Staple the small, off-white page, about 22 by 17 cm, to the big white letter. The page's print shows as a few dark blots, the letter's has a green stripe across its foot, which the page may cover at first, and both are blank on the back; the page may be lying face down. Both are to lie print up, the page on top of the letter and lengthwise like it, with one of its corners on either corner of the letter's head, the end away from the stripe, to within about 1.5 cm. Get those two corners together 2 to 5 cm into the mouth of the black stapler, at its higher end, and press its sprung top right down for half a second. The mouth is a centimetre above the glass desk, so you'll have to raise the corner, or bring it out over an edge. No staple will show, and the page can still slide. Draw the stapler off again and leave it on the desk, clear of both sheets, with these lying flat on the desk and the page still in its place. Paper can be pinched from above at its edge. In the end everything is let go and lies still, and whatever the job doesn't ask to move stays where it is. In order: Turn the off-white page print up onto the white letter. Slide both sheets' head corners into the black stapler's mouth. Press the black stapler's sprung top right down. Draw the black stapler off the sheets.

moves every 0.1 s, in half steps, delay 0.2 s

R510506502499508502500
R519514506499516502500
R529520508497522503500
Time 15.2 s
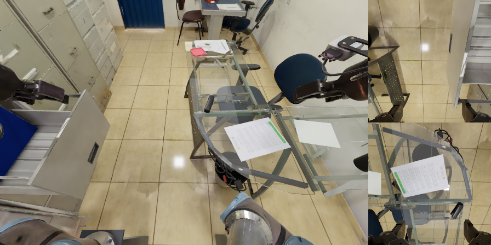C554 R591579327499588548400500497088 L411579321500588547400501498088

R537524510497528503500
R531522509497522503500
R533522510497524503500
R533524510497524503500
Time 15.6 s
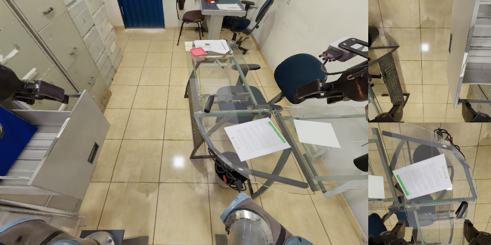C554 R594581328502588547400499507088 L411579321500588547400501498088

R537526510497528503500
R539526511496530505500
R531522509497524503500
R533522510497524503500
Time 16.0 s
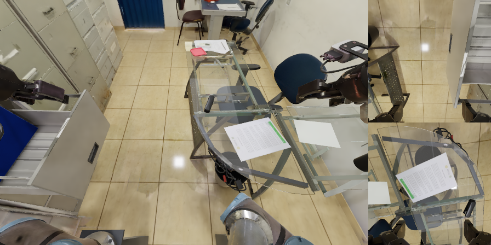C554 R598583329506589546402498517088 L411579321500588547400501498088

R533524510497526503500
R537526510497528503500
R539526511496530505500
R531522509498524504500
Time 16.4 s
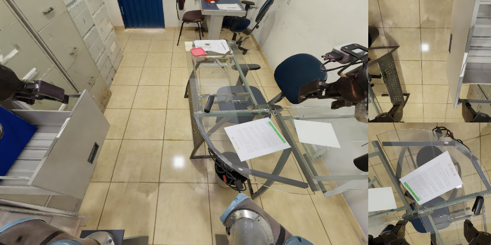C554 R602586330510589544404497528088 L411579321500588547400501498088

R531522509498524504500
R533524510498526504500
R535526509497528503500
R539528511496530505500
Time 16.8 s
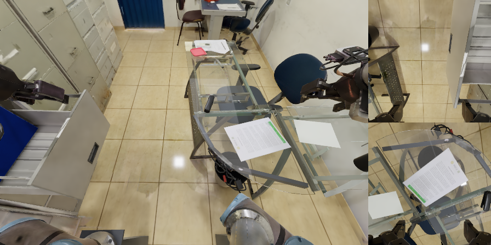C554 R606588332513590542408496538088 L411579321500588547400501498088

R532522507497524503500
R533522510497524503500
R533522510497526503500
R535524511497528503500
